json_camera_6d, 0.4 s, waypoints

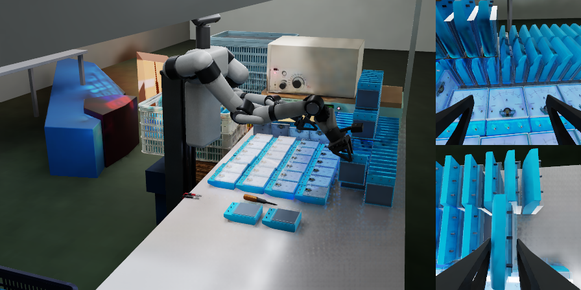R 502 46 1854, 59 79 15, -36 43 -83, 32. L 447 -88 2194, 85 47 -23, -40 31 -86, 89. Base. Camera 835, 0 -94 -34
{"right": {"position": [0.502, 0.046, 1.854], "rotation": [0.720, -0.439, -0.538, -0.360, 0.427, -0.830], "gripper": 0.032}, "left": {"position": [0.447, -0.088, 2.194], "rotation": [0.333, -0.825, -0.456, -0.401, 0.314, -0.861], "gripper": 0.089}, "base": [0.000, 0.000, 0.000]}

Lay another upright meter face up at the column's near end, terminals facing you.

{"right": {"position": [0.503, 0.044, 1.855], "rotation": [0.720, -0.440, -0.537, -0.358, 0.428, -0.830], "gripper": 0.000}, "left": {"position": [0.447, -0.088, 2.194], "rotation": [0.333, -0.825, -0.457, -0.402, 0.314, -0.860], "gripper": 0.089}, "base": [0.000, 0.000, 0.000]}
